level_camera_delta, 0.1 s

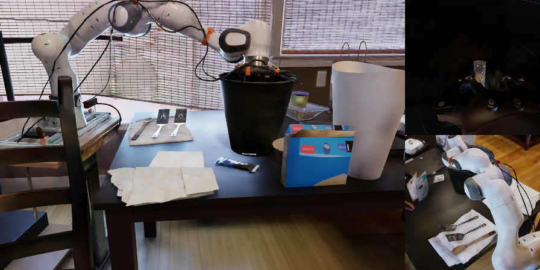R 173 307 1073, -8 95 -30, -96 0 26, 51. Camera 430, 0 32 95, 100 0 0

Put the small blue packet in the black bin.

R500498502500500500499
